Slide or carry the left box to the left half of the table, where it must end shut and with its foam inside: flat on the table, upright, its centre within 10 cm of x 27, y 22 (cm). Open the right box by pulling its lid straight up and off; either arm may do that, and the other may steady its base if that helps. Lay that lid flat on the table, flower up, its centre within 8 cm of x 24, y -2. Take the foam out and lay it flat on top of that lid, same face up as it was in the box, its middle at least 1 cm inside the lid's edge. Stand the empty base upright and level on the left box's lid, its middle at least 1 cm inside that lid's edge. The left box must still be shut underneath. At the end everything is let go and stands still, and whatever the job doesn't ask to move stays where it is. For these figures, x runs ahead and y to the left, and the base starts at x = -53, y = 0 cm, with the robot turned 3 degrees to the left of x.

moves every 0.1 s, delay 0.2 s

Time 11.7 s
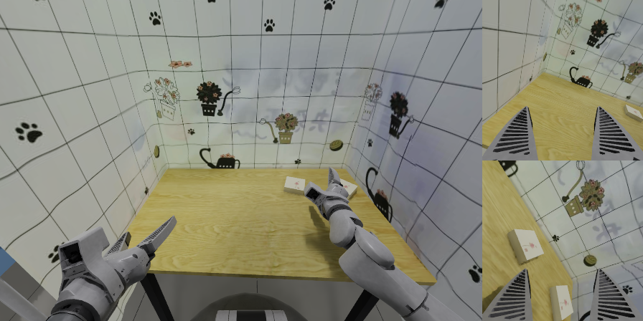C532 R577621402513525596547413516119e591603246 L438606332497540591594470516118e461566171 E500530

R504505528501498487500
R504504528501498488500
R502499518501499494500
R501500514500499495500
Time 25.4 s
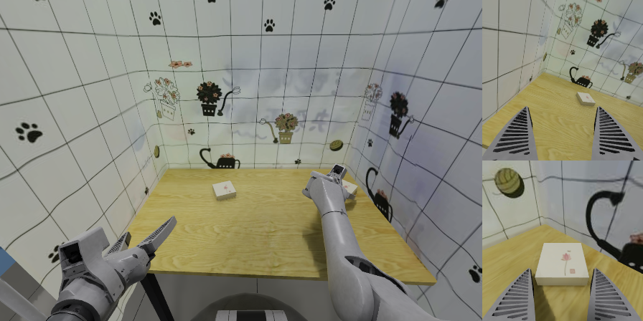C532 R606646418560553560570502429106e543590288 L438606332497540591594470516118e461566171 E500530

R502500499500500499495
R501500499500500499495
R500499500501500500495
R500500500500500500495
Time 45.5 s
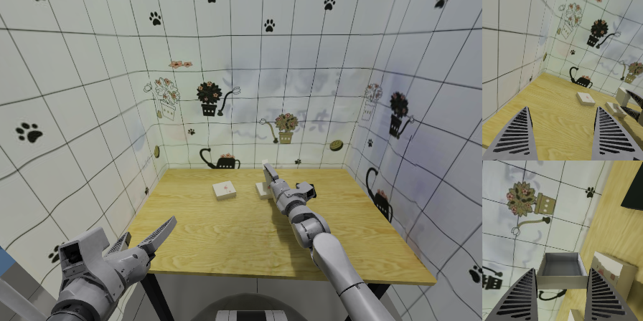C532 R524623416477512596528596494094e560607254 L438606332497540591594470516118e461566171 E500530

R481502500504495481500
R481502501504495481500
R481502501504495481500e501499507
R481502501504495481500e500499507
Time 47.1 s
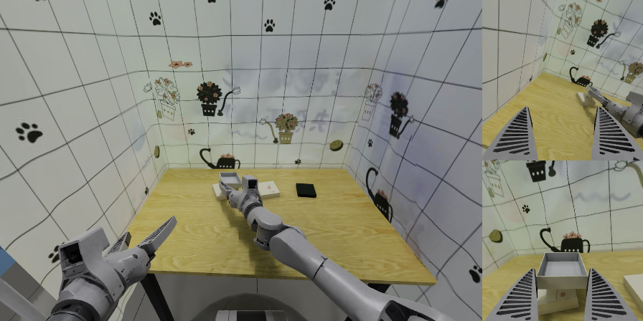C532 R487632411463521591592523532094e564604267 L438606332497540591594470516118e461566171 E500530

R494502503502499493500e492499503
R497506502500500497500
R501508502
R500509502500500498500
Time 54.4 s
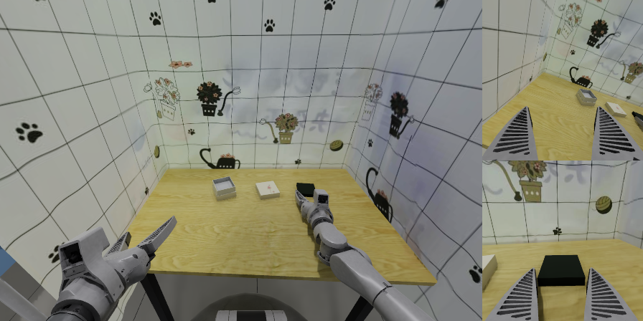C532 R571649415509522597599503490092e578606255 L438606332497540591594470516118e461566171 E500530

R496499501500500500495
R497499501500500500495
R499499500500500500495
R499500500500500500495
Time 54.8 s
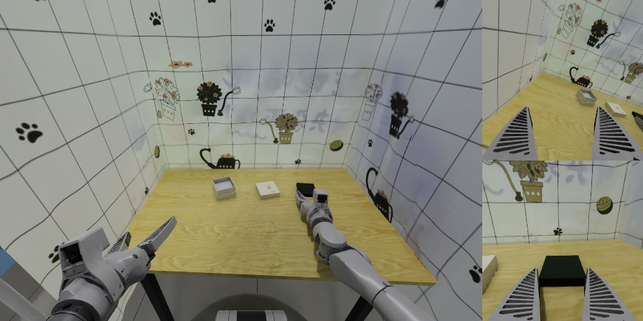C532 R570648415509522597599503490085e578606255 L438606332497540591594470516118e461566171 E500530

R499500500500500500495
R492483500501500508495
R485465500501500515495
R479463500501500519495
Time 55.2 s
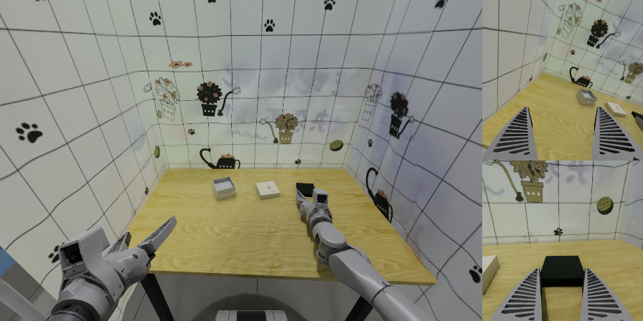C532 R570648415509522597600503490078e578606255 L438606332497540591594470516118e461566171 E500530

R473472499500499519495
R472477499500499520495
R472477500500499520509e480503497
R472481500500499520500e478503498
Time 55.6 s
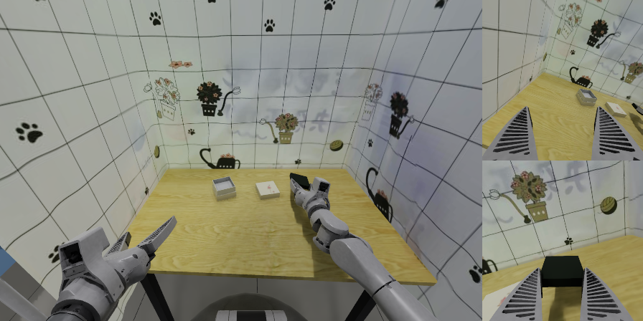C532 R560634415502523597595530491076e576606253 L438606332497540591594470516118e461566171 E500530

R470484499500500520500
R472488499499500520500
R474492500498500520500
R476495500498500519500
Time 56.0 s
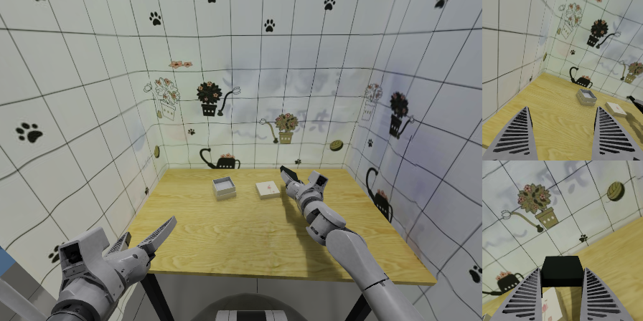C532 R547626415494523597583555492076e568607253 L438606332497540591594470516118e461566171 E500530

R475496501498500520500
R475497501498500520500
R475499501497500520500
R476499501497500520500
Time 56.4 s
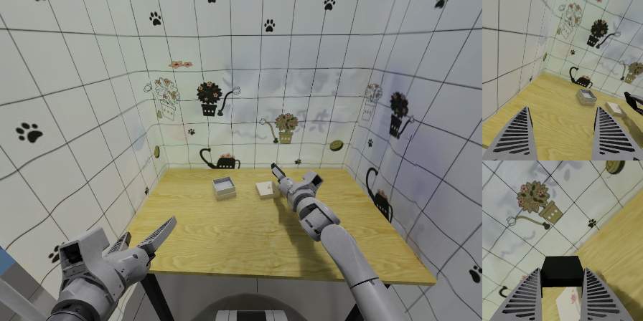C532 R536624415487524596565575490076e560607253 L438606332497540591594470516118e461566171 E500530

R475498502497500519500
R486499502495506532500
R498500501492511545500
R503503500489515552500
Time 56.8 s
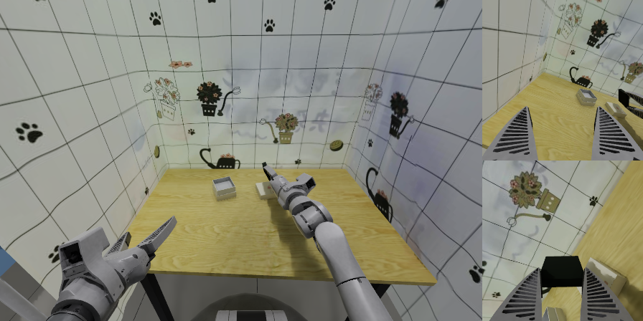C532 R526622415480524595540591485076e551605254 L438606332497540591594470516118e461566171 E500530

R501504499487515554500
R499504499488515555500
R500504499488515554500e468483503
R500504499487515554500e483490500
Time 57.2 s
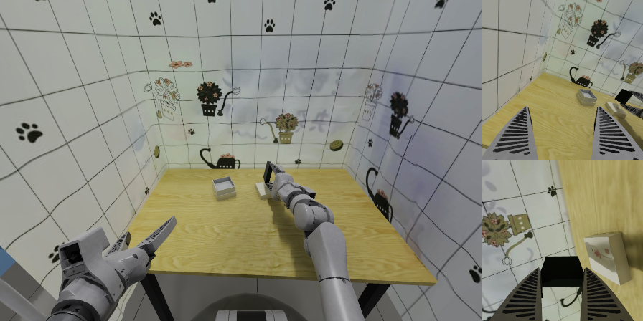C532 R526620416480525595467589470076e535600254 L438606332497540591594470516118e461566171 E500530

R504505499487516553500
R502502499488515551500
R502502500489514550500e501501501
R503516500492509527500e509505501
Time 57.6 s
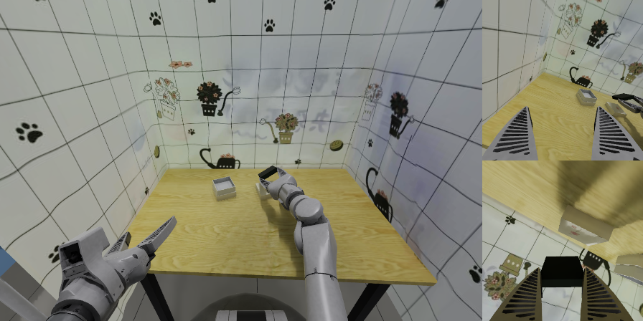C532 R527620416480527594410532471076e527596255 L438606332497540591594470516118e461566171 E500530

R504529499494503506500
R501530499495500499500
R502524500496500499500
R505521501497501500500e519510501
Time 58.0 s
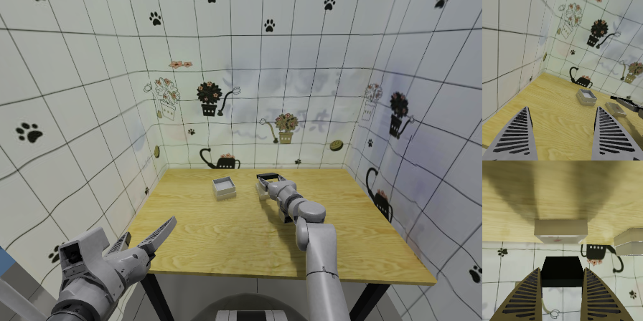C532 R528625416479530593402498479076e529597255 L438606332497540591594470516118e461566171 E500530

R506515500e522512498
R506514497497500498500
R505512495497500498500
R502509496
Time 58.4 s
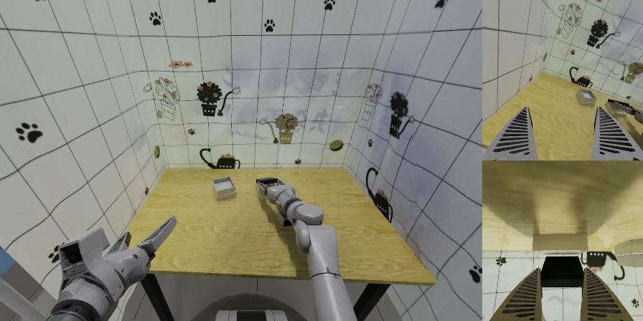C532 R528631417480533592402498479076e534599256 L438606332497540591594470516118e461566171 E500530

R502508496498500500500e508504497
R502509495e509505497
R504510495498501499500
R503509496
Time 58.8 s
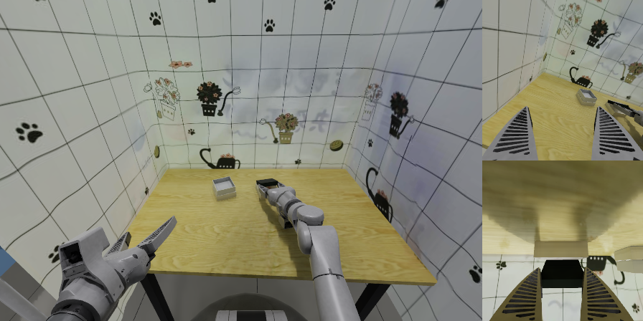C532 R528634416480535591402498479076e536600255 L438606332497540591594470516118e461566171 E500530

R502508496498500500500
R501507497
R502505498
R502503498
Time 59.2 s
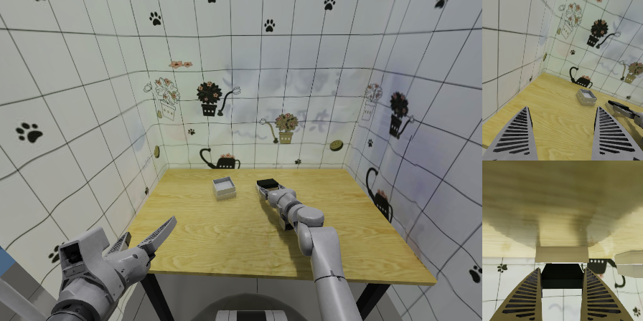C532 R529635415480536591402498479076e537601255 L438606332497540591594470516118e461566171 E500530

R502503498
R502503499
R502503499
R502503499
R501502499
R501502499
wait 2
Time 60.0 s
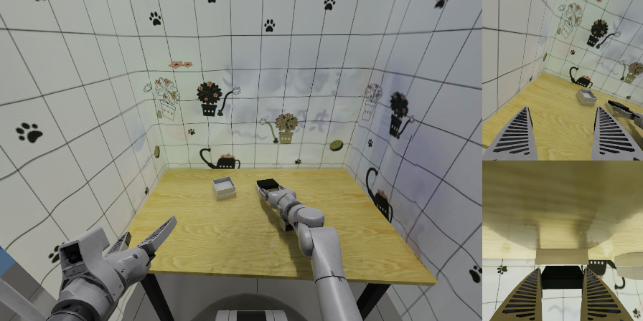C532 R529636414480537591402498479076e537601255 L438606332497540591594470516118e461566171 E500530

hold
R501500500500501500532
R501500500500500500532
R500500500500500500518
hold
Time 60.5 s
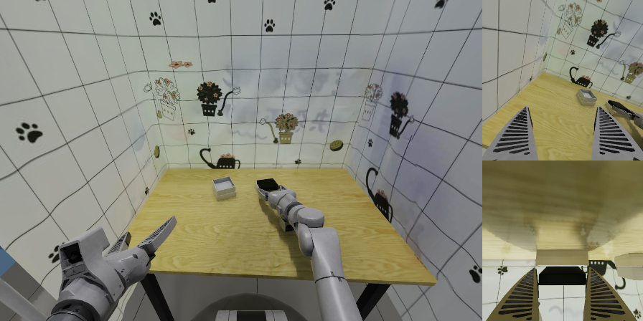C532 R529637414480537591402498479097e537601255 L438606332497540591594470516118e461566171 E500530

hold
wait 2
R502484491
R504469481
R502462475
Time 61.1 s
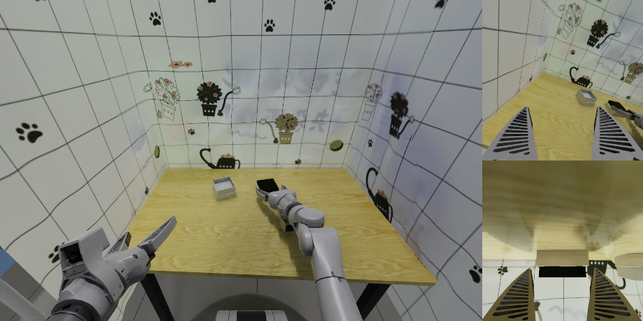C532 R530636414480537591402498480106e537601254 L438606332497540591594470516118e461566171 E500530

R503464474
R503464474
R503463474
R501478484e507503491
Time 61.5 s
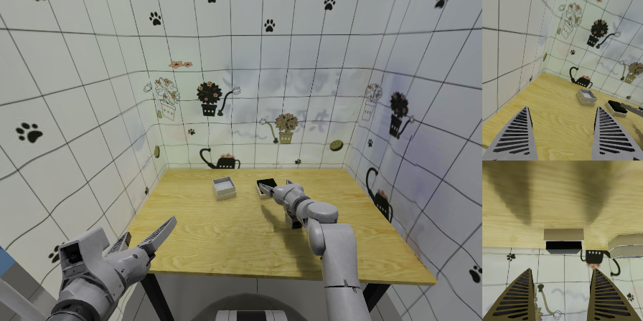C532 R532621405481537591402498480106e536601247 L438606332497540591594470516118e461566171 E500530

R499493494e507503497
R498500499
R497498499
R497498499
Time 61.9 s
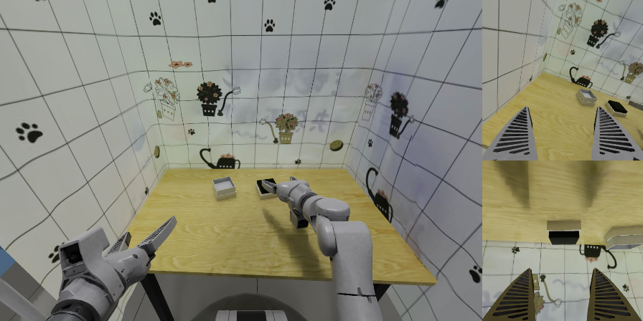C532 R533614400481537591402498480106e538602243 L438606332497540591594470516118e461566171 E500530

R498499500
hold
hold
hold
